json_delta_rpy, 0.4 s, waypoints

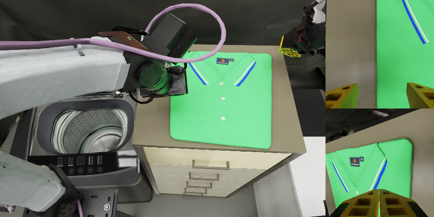R 404 -176 98, 33 50 -80, -13 -82 -56, 0. L 280 127 96, 44 -15 -88, 4 -98 19, 51. Camera -38 103 573, 47 6 -88, 5 -100 -4

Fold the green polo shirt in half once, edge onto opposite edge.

{"right": {"position": {"x": 0.4, "y": 9.4, "z": -4.9}, "rotation": {"roll": 1.7, "pitch": 0.7, "yaw": 0.5}}, "left": {"position": {"x": 1.3, "y": -2.4, "z": -5.9}, "rotation": {"roll": 0.8, "pitch": -0.6, "yaw": 0.8}, "grip": 0.53}}
